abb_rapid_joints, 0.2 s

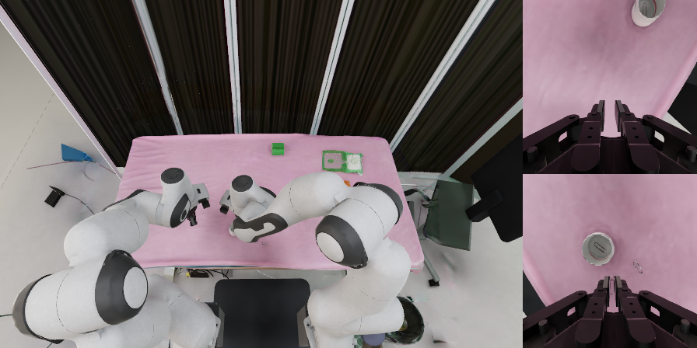R joints -3 14 43 -140 -18 150 -58, 363 71 87, 0 0 -100, 92 -40 0, 7. L joints -33 -21 43 -162 24 143 8, 360 279 139, 0 0 -100, -91 -41 0, 14. Camera -104 24 1199, 54 -2 -84, -1 -100 2
T_ROB_R: MoveAbsJ [-3.2,13.7,42.5,-140.4,-17.9,149.8,-57.6], vmax, fine, tool0;
T_ROB_R: g_MoveTo 6.9;
T_ROB_L: MoveAbsJ [-33.2,-20.8,42.7,-161.7,24.1,143.4,8.3], vmax, fine, tool0;
T_ROB_L: g_MoveTo 14.1;

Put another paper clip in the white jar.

T_ROB_R: MoveAbsJ [-1.3,15.3,42.1,-138.3,-19.6,148.3,-56.0], vmax, fine, tool0;
T_ROB_R: g_MoveTo 0.0;
T_ROB_L: MoveAbsJ [-31.9,-21.2,44.0,-161.6,25.0,143.2,11.0], vmax, fine, tool0;
